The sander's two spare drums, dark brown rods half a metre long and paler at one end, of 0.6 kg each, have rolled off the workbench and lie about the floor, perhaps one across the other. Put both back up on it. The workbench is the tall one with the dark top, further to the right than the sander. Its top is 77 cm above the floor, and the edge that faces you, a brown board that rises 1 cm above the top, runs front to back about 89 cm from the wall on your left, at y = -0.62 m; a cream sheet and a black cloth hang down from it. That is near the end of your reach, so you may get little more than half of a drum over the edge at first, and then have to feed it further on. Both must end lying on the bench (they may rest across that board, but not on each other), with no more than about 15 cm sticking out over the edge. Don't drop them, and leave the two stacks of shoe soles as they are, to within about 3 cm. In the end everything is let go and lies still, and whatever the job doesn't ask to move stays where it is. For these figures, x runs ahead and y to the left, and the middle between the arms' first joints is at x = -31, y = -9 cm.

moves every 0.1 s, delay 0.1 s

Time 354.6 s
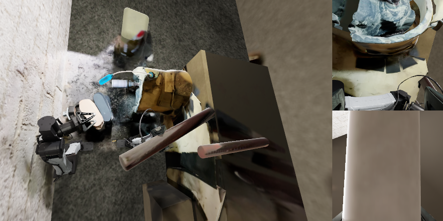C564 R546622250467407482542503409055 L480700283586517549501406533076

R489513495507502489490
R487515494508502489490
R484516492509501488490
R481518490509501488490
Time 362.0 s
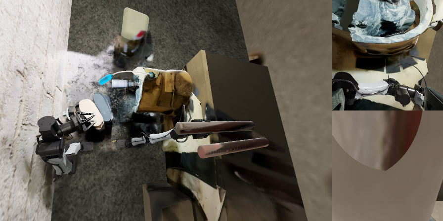C564 R610628267511401502507499400054 L480700283586517549501406533076

R512505498
R513505498
R513505498
R512504498
R512504499
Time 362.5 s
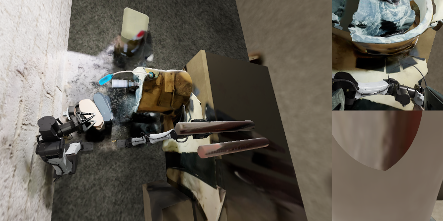C564 R610628266510401501508500400054 L480700283586517549501406533076

R511504499
R511503500500501503490
R511503500500501503490
R510503500500501503490
R510503500
R508502500
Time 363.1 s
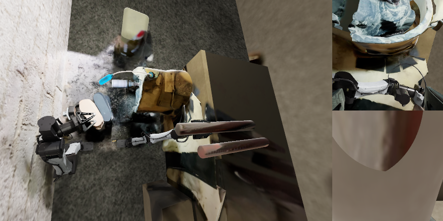C564 R610628266510400500508500400054 L480700283586517549501406533076

R508502500
R508503500
R509503500
R506502500
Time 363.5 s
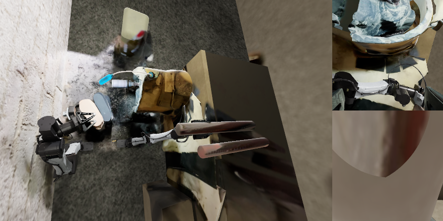C564 R610628266510401500508500400054 L480700283586517549501406533076

R506502501
R507503502
R505502502
R503501502
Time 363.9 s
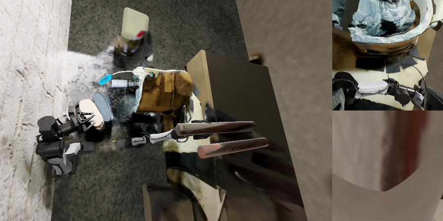C564 R611628266511401500507501400054 L480700283586517549501406533076

R502501502
R502501502
R502501502
R502501502
R502501502
R502501502
R502501502
R502501502
R502501502
R502501502500500500515
R502501502500500500515
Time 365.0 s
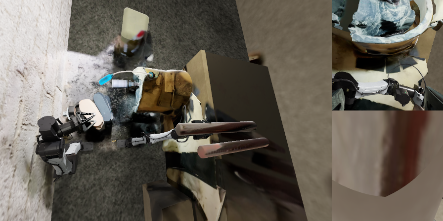C564 R611628266511401500507501400054 L480700283586517549501406533076

R502501502500500500513
R487496501499499497500
R472489499499499494500
R473490499499499494500
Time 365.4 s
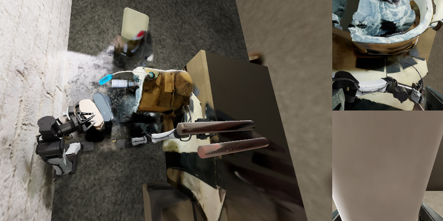C564 R620632267518402499506502400067 L480700283586517549501406533076

R470496499499499493500
R472503499499499492500
R465501500499499496500
R459496501
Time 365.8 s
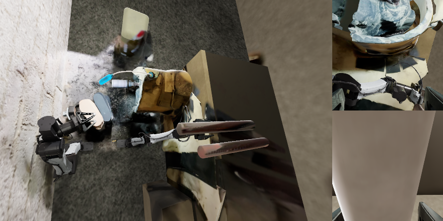C564 R614633266515401499505502400067 L480700283586517549501406533076

R446493500
R434491501499499498500
R433492499499499499500
R436494497500500500500
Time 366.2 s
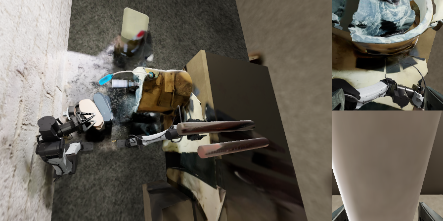C564 R599631265515401500506501400067 L480700283586517549501406533076

R451498498
R467501499499500503500
R488503501499501504500
R500503502
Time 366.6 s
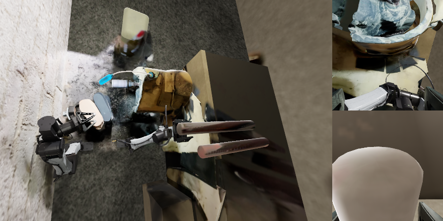C564 R583630263515401500506500400067 L480700283586517549501406533076

R505503503
R506503503
R505502502501498501460
R503501502501498501460
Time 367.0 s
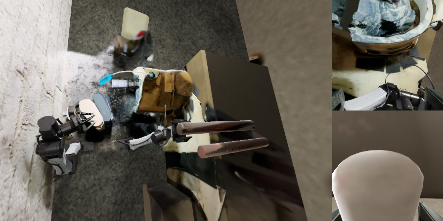C564 R583631264516401501505500400055 L480700283586517549501406533076

R503501501501499501460
R503501501501499501460
R503501501500499501460
R503501501
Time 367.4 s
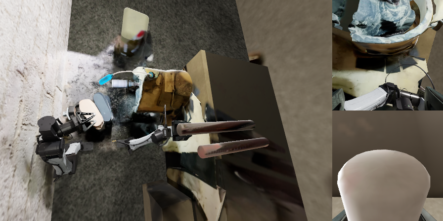C564 R583631264516401500505501400055 L480700283586517549501406533076

R503501501
R502501501
R503501501
R503501501
R502501501
R502501501
R502501501
R502501500
R502500500
